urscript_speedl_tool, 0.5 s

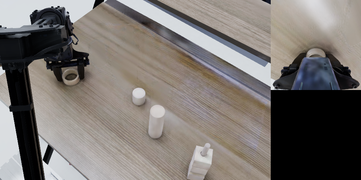R -157 585 454, 3 98 -18, 99 0 14, 41. Camera 602, 0 82 57, 100 0 0

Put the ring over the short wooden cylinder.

speedl(in_tool([-0.019, 0.019, -0.052, -0.01, 0.05, 0.08]), a=5)
rq_move(255)
